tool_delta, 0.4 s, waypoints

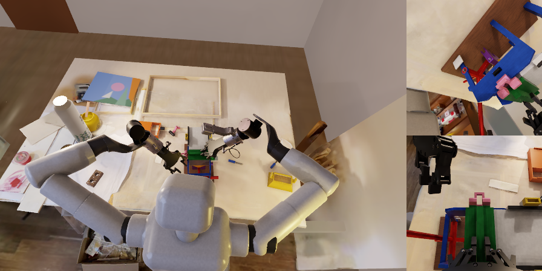R 28 967 579, -71 71 -1, -3 -1 100, 12. L -71 947 493, 63 75 -20, 64 -36 68, 31. Camera 1152, 2 82 57, 100 -3 0

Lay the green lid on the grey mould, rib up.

R499500501500500500520 L500501499500500500500
